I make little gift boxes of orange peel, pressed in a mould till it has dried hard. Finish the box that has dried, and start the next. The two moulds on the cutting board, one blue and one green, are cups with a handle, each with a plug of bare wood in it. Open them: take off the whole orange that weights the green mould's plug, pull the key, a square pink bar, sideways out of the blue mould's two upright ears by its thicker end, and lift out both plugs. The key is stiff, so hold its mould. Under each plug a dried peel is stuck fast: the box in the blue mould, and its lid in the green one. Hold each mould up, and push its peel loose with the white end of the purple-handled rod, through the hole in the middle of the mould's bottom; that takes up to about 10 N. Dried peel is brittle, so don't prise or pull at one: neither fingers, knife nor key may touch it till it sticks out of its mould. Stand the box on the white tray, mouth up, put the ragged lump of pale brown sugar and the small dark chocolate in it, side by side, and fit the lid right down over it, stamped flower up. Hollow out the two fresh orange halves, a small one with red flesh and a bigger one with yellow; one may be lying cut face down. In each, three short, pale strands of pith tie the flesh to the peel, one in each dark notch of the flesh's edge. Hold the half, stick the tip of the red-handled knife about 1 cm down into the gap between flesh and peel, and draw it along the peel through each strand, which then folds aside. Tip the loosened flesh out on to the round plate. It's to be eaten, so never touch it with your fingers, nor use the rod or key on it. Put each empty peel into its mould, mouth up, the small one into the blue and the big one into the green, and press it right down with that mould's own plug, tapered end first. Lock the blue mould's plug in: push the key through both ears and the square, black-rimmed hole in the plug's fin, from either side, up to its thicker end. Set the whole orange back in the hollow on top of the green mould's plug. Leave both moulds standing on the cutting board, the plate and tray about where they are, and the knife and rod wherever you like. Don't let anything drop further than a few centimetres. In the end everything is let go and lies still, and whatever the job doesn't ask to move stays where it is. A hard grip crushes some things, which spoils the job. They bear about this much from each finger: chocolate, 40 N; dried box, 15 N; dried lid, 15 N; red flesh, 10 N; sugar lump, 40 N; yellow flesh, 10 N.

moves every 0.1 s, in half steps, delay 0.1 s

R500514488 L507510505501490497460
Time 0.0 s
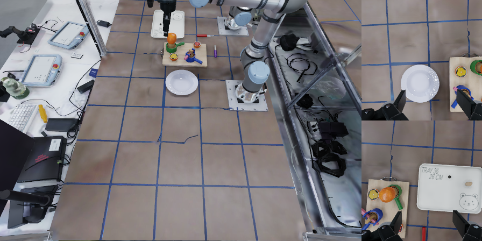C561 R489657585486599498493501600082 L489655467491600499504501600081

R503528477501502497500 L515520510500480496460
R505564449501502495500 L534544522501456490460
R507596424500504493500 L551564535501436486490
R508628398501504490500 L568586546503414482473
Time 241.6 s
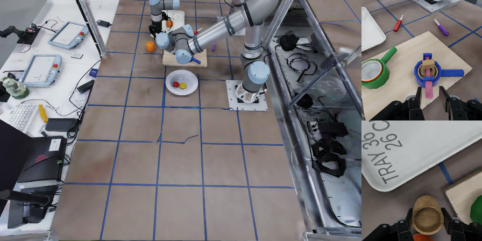C561 R466740560499600500587500450048 L515721504539574554581500442030

R503480501
R503462501
R509442495
R515426489
R533422474
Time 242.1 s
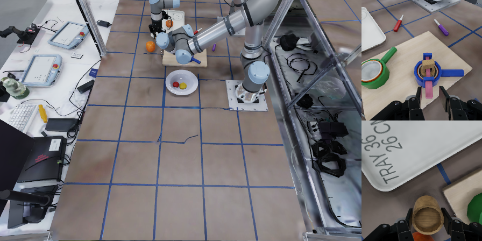C561 R467736560500600500587500450048 L515721504539574554581500442030

R553424460
R583428440
R609434425
R620450416
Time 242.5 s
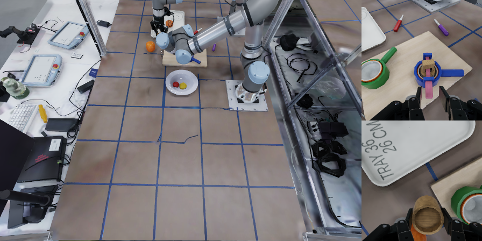C561 R474727554500600500587500450048 L515721504539574554581500442030

R624464414
R606478427
R586488441
R558492460
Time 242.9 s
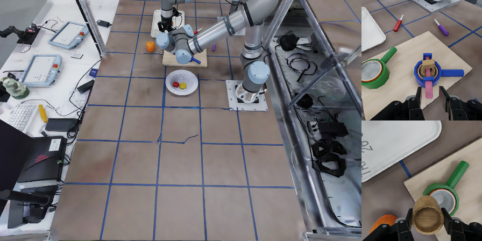C561 R488723545500600500587500450048 L515721504539574554581500442030

R535494477
R518496487
R510496494
R505496497
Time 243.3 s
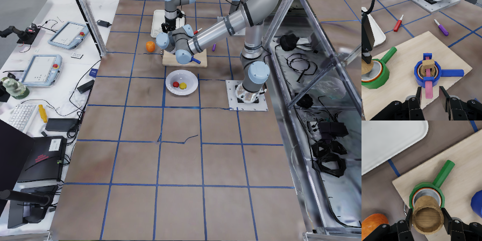C561 R492723542500600500587500450048 L515721504539574554581500442030

R502496499
R502496499
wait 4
R499504498498500501490
R499512498498500504490
R499520498
R500524500
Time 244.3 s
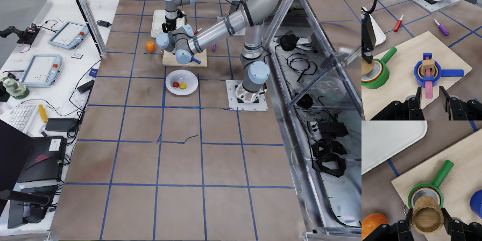C561 R492724542499600499587501450048 L515721504539574554581500442030

R500528500
R500532500
R500534500
R500534500
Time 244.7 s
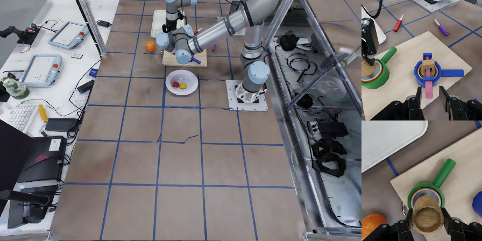C561 R492726542498600499587501450048 L515721504539574554581500442030

R500534500
R500534500
R500530500
R500528500
